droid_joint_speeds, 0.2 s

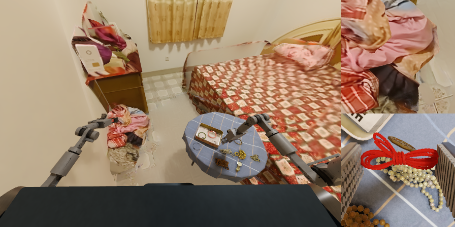R joints -89 74 91 -94 33 84 -1, 454 -433 108, 12 0 -99, 25 -97 3, 48. L joints 74 104 -95 -80 9 44 -19, 613 440 195, 75 0 -66, 1 -100 1, 81. Torso joints 180. Base. Camera 60 -1 911, 64 -1 -76, -1 -100 1

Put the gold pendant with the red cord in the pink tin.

[0.54, 0.47, -0.10, 0.39, -0.55, 0.07, 0.55, 0.97, 0.00, 0.00, 0.00, 0.00, 0.00, 0.00, 0.00, 0.00, 0.000, 0.000, 0.000, 0.00]
